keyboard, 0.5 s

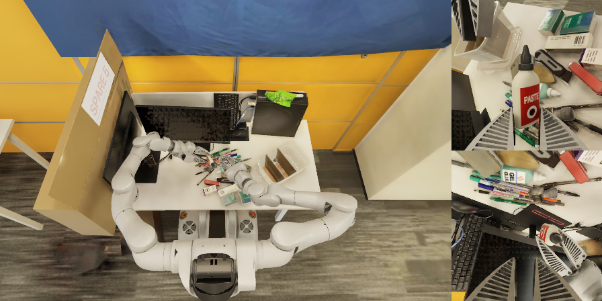R 3 1255 651, -45 48 76, -83 8 -55, 26. L -88 1342 709, 73 67 9, -51 63 -58, 36. Camera 1473, 1 87 49, 100 -1 0

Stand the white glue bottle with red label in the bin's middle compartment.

R> a22 f5 s15 i4 q1 j2 z3 L> a6 r3 k5 q4 l3 x5
